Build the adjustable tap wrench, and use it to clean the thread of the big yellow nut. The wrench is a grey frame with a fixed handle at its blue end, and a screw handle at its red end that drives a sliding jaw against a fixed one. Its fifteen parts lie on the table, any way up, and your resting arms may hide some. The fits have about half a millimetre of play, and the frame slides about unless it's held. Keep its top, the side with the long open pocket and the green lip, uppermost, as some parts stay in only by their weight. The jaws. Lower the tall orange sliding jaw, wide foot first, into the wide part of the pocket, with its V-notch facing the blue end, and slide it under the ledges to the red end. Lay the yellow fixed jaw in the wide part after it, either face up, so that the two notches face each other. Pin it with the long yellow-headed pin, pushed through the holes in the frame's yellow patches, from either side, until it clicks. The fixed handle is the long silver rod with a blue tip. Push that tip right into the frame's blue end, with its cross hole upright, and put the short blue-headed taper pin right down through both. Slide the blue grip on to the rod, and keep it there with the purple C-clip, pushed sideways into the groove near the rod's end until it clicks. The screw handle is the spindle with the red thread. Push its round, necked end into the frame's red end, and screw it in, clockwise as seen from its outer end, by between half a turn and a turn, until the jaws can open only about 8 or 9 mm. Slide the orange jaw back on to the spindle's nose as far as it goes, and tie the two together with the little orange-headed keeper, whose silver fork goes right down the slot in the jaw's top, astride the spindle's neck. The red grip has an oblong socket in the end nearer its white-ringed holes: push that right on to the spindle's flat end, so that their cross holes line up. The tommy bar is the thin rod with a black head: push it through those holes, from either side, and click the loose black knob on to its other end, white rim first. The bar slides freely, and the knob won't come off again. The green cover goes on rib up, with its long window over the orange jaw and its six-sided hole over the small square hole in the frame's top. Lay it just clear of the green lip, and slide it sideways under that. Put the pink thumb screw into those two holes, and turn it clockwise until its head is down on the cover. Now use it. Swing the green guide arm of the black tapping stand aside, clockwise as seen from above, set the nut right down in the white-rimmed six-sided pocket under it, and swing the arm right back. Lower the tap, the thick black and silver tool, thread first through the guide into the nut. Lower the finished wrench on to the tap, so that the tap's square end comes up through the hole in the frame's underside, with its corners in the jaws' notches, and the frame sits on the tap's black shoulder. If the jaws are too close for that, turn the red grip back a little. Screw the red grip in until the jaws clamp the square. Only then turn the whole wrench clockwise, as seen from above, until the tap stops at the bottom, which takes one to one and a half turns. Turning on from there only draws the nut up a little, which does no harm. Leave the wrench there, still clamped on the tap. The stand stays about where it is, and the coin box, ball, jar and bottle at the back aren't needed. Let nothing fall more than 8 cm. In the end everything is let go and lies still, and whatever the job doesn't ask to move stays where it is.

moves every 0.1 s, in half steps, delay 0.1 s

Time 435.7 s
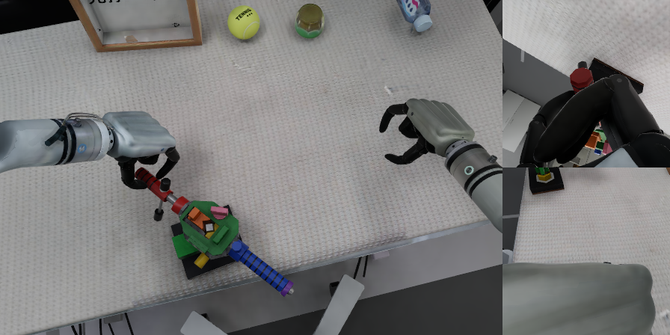C571 R561672319430571493490500599042e632596259 L460667298517578440572531562021e448560259

L502498499529494472490
L501496502529496474490
L502496500527496474490
L501498502529496472490
L502498500529496472490
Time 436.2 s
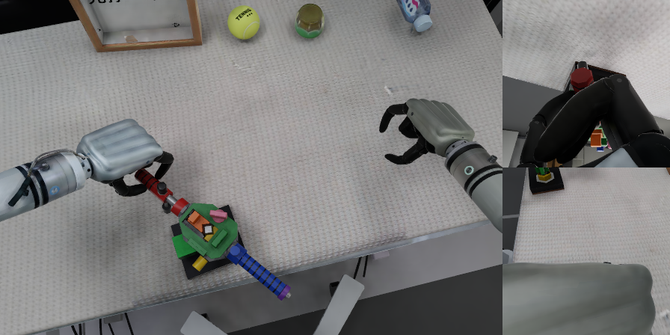C571 R561672319430571493490500599042e632596259 L460667297536586463575497566021e432570252

L502498500531498475490
L503498503531498475490
L504498501529498472490
L502498500531498473490
L502498500518498484490
